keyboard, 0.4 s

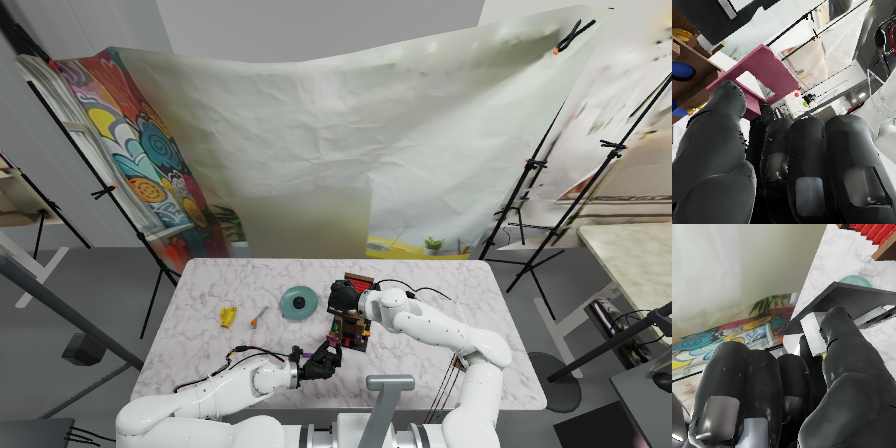R 25 890 523, -1 91 41, 95 14 -29, 14, tips 25 -142 204, 33 -148 187, 12 -122 113, 25 -126 115, 25 -115 98. L -5 1034 404, 31 23 92, 95 -3 -31, 19, tips -10 152 188, 0 168 192, -9 130 109, -4 127 98, 8 126 85. Camera 1320, 0 73 69, 100 -1 0

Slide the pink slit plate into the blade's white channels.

R> d17 f17 s20 i3 q1 l7 x14 L> x19
